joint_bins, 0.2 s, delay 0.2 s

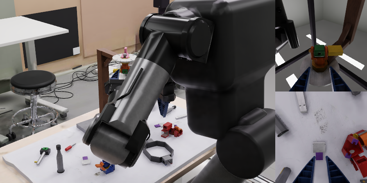R joints -65 -54 81 -89 -73 65 78, 365 -195 59, -1 -1 -100, -93 38 0, 19. L joints -4 44 -45 -110 -150 30 93, 360 30 307, 66 -71 24, 74 68 -1, 33. Camera -554 884 768, 65 -65 -40, -71 -70 0

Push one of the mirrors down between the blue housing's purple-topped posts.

129 129 128 130 129 125 127 122 128 128 128 128 128 128 128 82
